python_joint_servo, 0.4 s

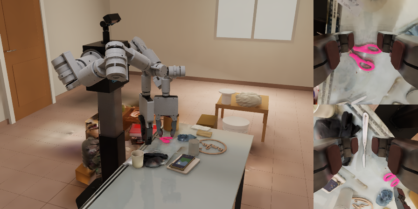R joints -150 -73 -34 105 -65 62 -147, 342 -204 80, -1 0 -100, -61 79 1, 41. L joints -138 -110 152 -69 146 -112 7, 385 51 16, -1 10 -99, 98 20 1, 66. Camera 939 -1681 895, -32 88 -34, 94 34 0
right.servo_j([-2.615, -1.273, -0.596, 1.832, -1.132, 1.083, -2.573])
right.gripper.move(0.041)
left.servo_j([-2.407, -1.915, 2.660, -1.206, 2.556, -1.962, 0.124])
left.gripper.move(0.066)

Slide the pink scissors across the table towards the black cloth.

left.servo_j([-2.405, -1.915, 2.656, -1.207, 2.556, -1.956, 0.116])
